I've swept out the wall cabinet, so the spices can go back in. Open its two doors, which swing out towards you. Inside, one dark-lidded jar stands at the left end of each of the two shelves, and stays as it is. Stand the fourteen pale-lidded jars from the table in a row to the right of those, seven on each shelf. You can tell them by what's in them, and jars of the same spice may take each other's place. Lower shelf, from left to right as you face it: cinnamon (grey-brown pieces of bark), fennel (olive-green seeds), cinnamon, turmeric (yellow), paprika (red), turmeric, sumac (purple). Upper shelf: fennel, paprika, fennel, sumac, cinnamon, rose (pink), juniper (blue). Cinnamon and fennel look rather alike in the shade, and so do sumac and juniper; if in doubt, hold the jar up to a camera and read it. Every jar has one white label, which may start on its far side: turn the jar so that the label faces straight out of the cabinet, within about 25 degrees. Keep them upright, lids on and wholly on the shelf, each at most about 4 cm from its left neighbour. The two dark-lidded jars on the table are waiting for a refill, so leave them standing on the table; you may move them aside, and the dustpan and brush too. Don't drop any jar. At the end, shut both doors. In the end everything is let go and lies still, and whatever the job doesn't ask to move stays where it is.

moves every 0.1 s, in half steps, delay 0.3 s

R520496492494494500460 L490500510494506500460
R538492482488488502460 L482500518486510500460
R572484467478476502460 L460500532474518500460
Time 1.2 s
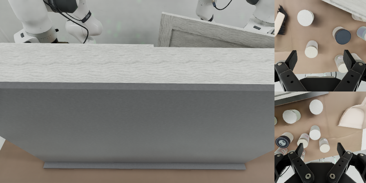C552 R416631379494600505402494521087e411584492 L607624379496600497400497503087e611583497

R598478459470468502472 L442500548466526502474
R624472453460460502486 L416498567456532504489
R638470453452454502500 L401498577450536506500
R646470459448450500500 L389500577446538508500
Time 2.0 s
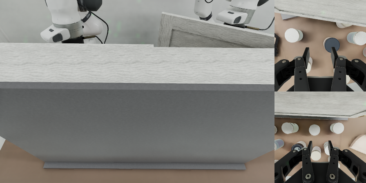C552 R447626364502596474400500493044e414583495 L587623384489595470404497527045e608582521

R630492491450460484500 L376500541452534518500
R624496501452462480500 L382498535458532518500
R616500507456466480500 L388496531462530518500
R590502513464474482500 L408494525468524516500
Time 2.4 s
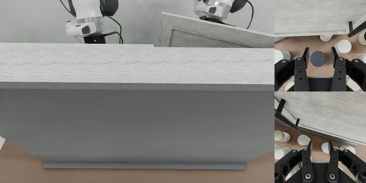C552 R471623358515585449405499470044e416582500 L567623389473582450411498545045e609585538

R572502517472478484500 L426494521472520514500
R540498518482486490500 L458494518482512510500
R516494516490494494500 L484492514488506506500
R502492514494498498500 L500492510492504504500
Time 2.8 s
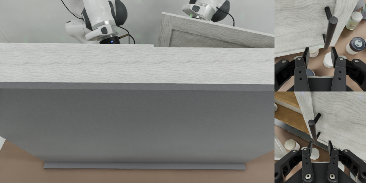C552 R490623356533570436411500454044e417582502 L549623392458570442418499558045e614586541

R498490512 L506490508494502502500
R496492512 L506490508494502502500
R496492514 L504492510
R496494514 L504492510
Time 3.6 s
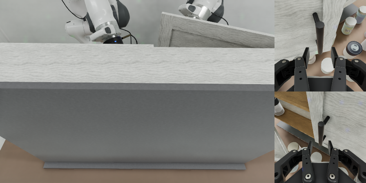C552 R493623357538564433413500450044e417581503 L545622393454565439421500561045e616586542

hold
R500500496 L498502496
R500500496 L498500496
R500500496 L498500496
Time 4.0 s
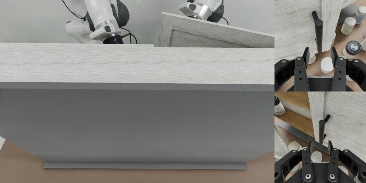C552 R493623358538564433413500450044e417581505 L546622395454564439421501561045e616587543

R502500496 L498500496
R502500496 L498500496
R502500496 L498500496
R502500496 L498500496
R502500496 L498500496
R502500496 L498500496
R502500496 L498500496
R502500496 L498500496
R502500496 L498500496
R502500496 L498500496
R510512484 L490512484
R516522470 L482524472
R522534456 L474534460
R526540446 L466540454
R528540442 L462542452
R526538440 L460540454
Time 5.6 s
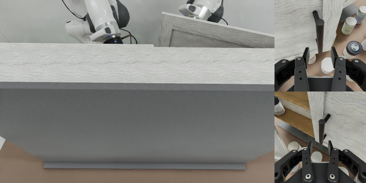C552 R493624357538564433413500450044e417582503 L545623393454564439420501561045e616586542

R520524456 L470524466
R514510470 L480510480
R508498484 L488498490
R504492492 L494492498
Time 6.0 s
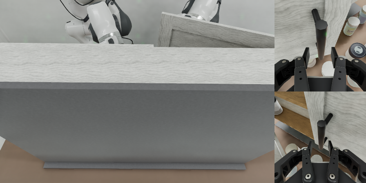C552 R497631351539564434414501449044e419583496 L541630387454565439420501561045e614584534

R502492496 L494492502
R502494496 L496494502
L496496502
L498496502
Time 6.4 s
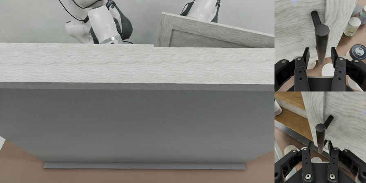C552 R498632348539564434414500449044e420584492 L539631385454565439421500561045e613583531

hold
hold
hold
hold
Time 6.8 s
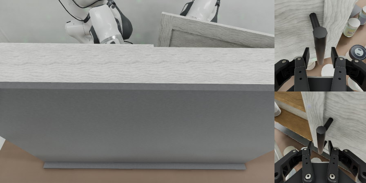C552 R498631348538564433413500450044e420584492 L539631385454564439421500561045e613583531

hold
hold
hold
hold
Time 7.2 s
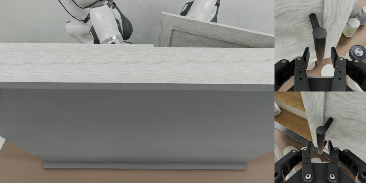C552 R498632348538564433413500450044e420584492 L539631385454564439421500561045e613583531

R498500502500500500460 L502500502502500500460
R498500502500500500460 L502500502502500500460
R498500502500500500460 L502500502502500500460
R498500502500500500470 L502500502502500500472
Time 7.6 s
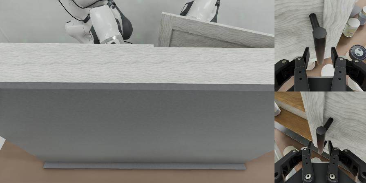C552 R498632348538564433413500450044e420584492 L539631385454564439421500561045e613583531

R500500502500500500483 L500500502502500500483
R500500502500500500483 L500500502502500500483
R500500502500500500483 L500500502502500500483
hold
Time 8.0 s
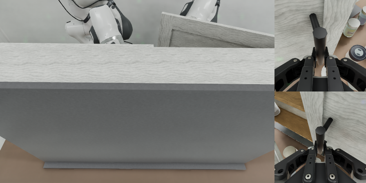C552 R498632348538564433413500451017e420584492 L539631385454564439421500561017e613583531

hold
hold
hold
hold
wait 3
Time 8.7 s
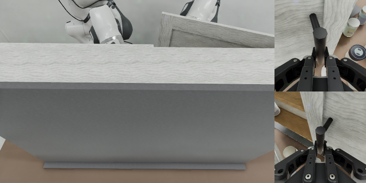C552 R498632348538564433413500451017e420584492 L539631385453565439421500561017e613583531

R496500530500496500490 L514500520500502500490
R490500556500494500490 L526500540500504500490
R479500602500490500490 L546500568500508502490
R469500646500486500490 L565500594498510502490
R455500680500484500490 L583500611496512502490
R441500698500486498490 L595500619496512502490
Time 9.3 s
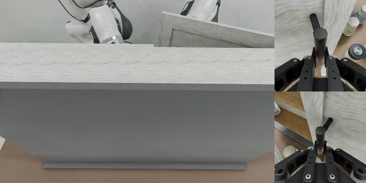C552 R498632348538564434414500450017e419584494 L540631386453565441421500562017e614583533

R427500703500486498490 L605500619494512502490
R417500699500486498490 L611500615494510502490
R405500691500486498490 L615498607494510502490
R397500683500486496490 L617498601492510502490
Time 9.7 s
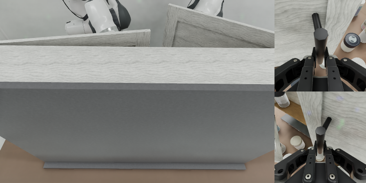C552 R494632366543565437418499443017e416581509 L548631399449566445426499567017e621588545

R387500673498484494490 L621498593492510500490
R379498665498484494490 L625498587492510500490
R369498655498484492490 L629498579492510500490
R361498647496486492490 L630498571492510500490
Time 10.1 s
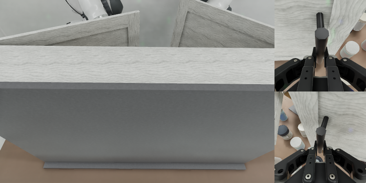C552 R484632389546567442422498437017e406582531 L562631414445566449430497572016e629599562

R355498635494486490490 L632498563492508500490
R349498625494486490490 L634498557492508500490
R343498611492486490490 L636498547492508500490
R339498601492488492490 L636498541492508500490
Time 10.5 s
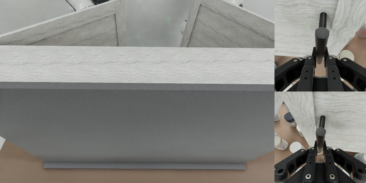C552 R469632409550568447428499431016e393591552 L579631426441566453436497577016e633611573

R335498587490488494490 L638498533494508498490
R335496577488490494490 L640498527496508498490
R332496563488490494490 L642498519496508496490
R334496553488490494490 L644498513496508496490
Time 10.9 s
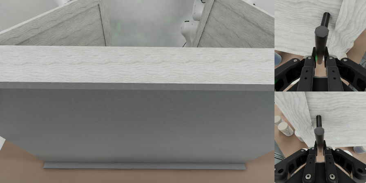C552 R446632427557568454436502423016e384608571 L600631435437564456442498581017e634619580

R334496539488490494490 L644498505498510496490
R334496529490488496490 L646498499500512496490
R336496517492488496490 L646498491502512496490
R340496507494486496490 L646498485504514496490
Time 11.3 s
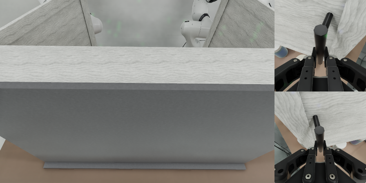C552 R426632436560567457440502420017e382619579 L617631438435563457445500584017e636621580

R342496497494484496490 L646500477504514496490
R344496487496482498490 L648500469504514494490
R348496477498480500490 L650500461504512494490
R350496469500478500490 L652500453504512492490
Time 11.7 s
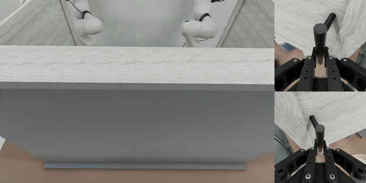C552 R401632440563565458444501417017e379622580 L636631439432562461450500587017e642617575

R352496457500476500490 L652500443502510492490
R350496449498476500490 L652500435502510490490
R352496437498478500490 L647500427502510490490
R353496427498478500490 L645500421502510490490
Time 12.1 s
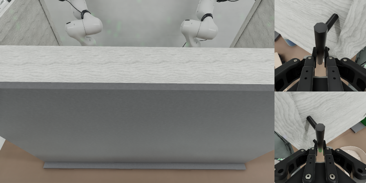C552 R377632438566564462450501414016e371618573 L654631436428561466457499590017e652613564

R359496417498480500490 L639500415504508488490
R363496411496480502490 L633502411502508488490
R381496415496482502490 L617502415502506486490
R399496421496484502490 L603502419502504486490
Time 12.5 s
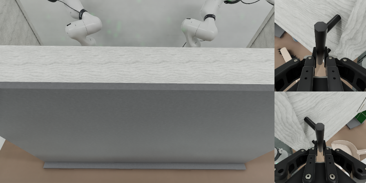C552 R355632431570564468457502410016e359613557 L672631429425560472464499593016e664611550

R436494440496488502490 L576502437502500486490
R464494460494494500490 L550502454500498486490
R494494480494498500490 L524502472500494486490
R512494496494500500490 L508502484500492486490
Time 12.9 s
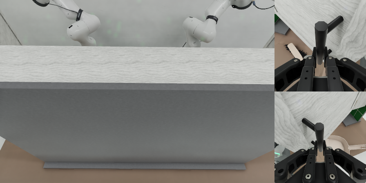C552 R338632422572565475465503406016e349612539 L686631421423560477470498595016e673612534

R522496502494500500490 L500502490500490488490
R528496508494502500490 L492502496500490488490
R528496508492500498490 L494502494500490488490
R526496506492500498490 L496502492500492488490
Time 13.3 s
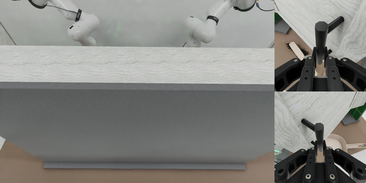C552 R335632420572565476466503406016e347612534 L688631420423560478471498596016e675612530

R524496504494498496490 L500502490500492490490
R522496502494498496490 L504502488502494490490
R520494500494498496490 L504502486502494492490
R520496500494498496490 L506502486502494492490
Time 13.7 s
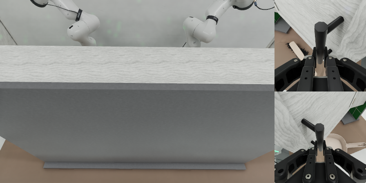C552 R336632420570566475464502407016e348611536 L687631421424561476469499595016e673612532

R520496500494498494490 L506502486500494492490
R518496500494496494490 L506502486500494492490
R516496498494496494490 L504502486500494494490
R514496496494496494490 L504502486500496496490
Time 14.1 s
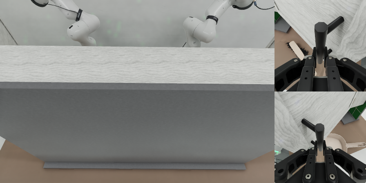C552 R336632421570567474464502407016e349611537 L687631421425562476469499595016e673611533

R512496494496496494490 L504502486
R510496494496496496490 L504502488
R508496492 L502502488
R508496492 L502502488
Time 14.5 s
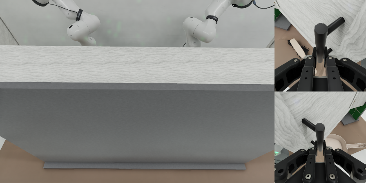C552 R337632421571566474464501407016e350611538 L687631420428564475467499594016e671609533

R508496492 L500502488
R508496492 L500502490498500500521
R506496492 L500502490498500500521
R506496492 L500502490498500502521
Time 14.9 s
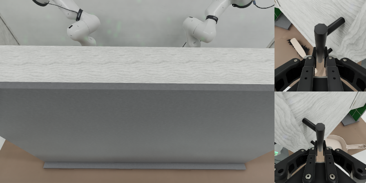C552 R338632422571565474465500406016e350611539 L688631420428565475466499594016e671609533

R506496492 L496504498500502502511
R506496492 L494506506
R506496492 L494506508
R506496492 L496506508
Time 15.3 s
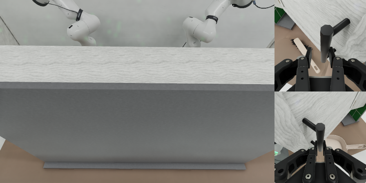C552 R338632422571565474465500406016e350611539 L688630418429565472465501594037e671609533

R506496492 L498504508
R506496492 L500502508
R506496492 L500500508
R506496492 L500498506
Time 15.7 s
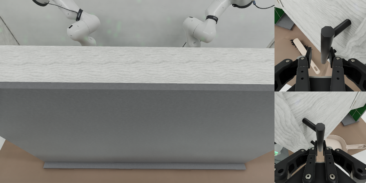C552 R338632422571565474465500406016e350611539 L688631418429565473465501594036e671609532

R506496492 L500498504
R506496492
R506496492 L520480508
R506496492 L538464514
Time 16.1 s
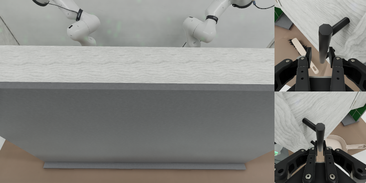C552 R338632422571565474465500406016e350611539 L687632419428565474466500594036e671609532

R506496492 L556446526500498498500
R506496492 L566436532500494496500
R506496492 L554442546502486490500
R506496492 L540452556506480484500
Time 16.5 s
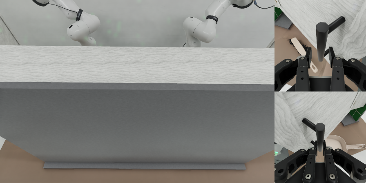C552 R338632422571565474465500406016e350611539 L690629421428565475466499594036e671609532

R506496492 L521462580512470474500
R506496492 L505470600518462466500
R506496492 L489478612524454458500
R506496492 L481492610530450454500
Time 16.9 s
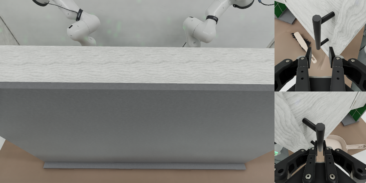C552 R338632422571565474465500406016e350611539 L699622428432568471460500592036e670609533

R506496492 L467506596536446454500
R506496492 L457516582540446458500
R506496492 L434520564544444462500
R506496492 L418522553544442464500
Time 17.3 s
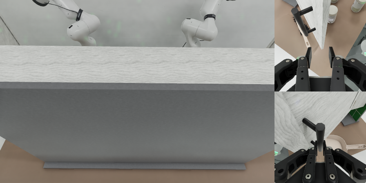C552 R338632422571565474465500406016e350611539 L698614446452580465442501582036e656603548

R506496492 L390522531546442468500
R506496492 L366524515546444472500
R506496492 L348528493542450478500
R506496492 L340532481538456484500
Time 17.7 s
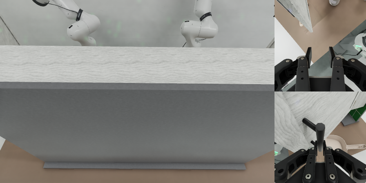C552 R338632422571565474465500406016e350611539 L687610460479594473421500562036e633598558

R506496492 L342534467534464488500
R506496492 L342536457528468494500
R506496492 L340536443524472500500
R506496492 L342538433524476504500
